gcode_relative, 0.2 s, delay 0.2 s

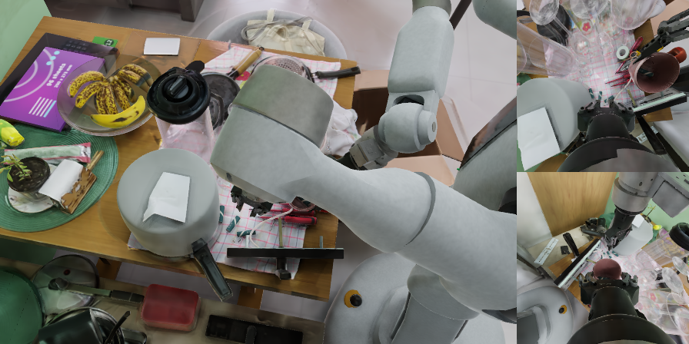R 350 50 136, 51 37 -77, 82 -48 31, 80. L 447 138 101, 21 -5 -98, -97 -12 -21, 24. Camera 178 520 1040, 27 -44 -85, -86 -52 0

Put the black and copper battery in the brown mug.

T1 G91 G1 X0.0 Y0.0 Z0.0 A0.0 B0.0 C0.0 S62.4
T2 G91 G1 X2.8 Y1.3 Z-4.0 A0.2 B-0.7 C-1.2 S25.0
